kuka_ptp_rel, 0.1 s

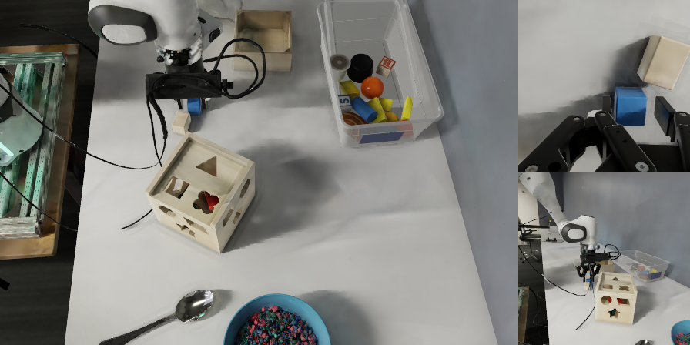R joints -2 -3 0 -151 0 149 -91, 429 -20 25, 0 0 -100, -100 1 0, 47. Camera 530 -640 884, 3 46 -89, 100 -7 0

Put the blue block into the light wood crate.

PTP_REL {A1 0.05, A2 0.04, A3 -0.01, A4 -0.05, A5 0.00, A6 0.07, A7 0.05}
GRIP(47.2)
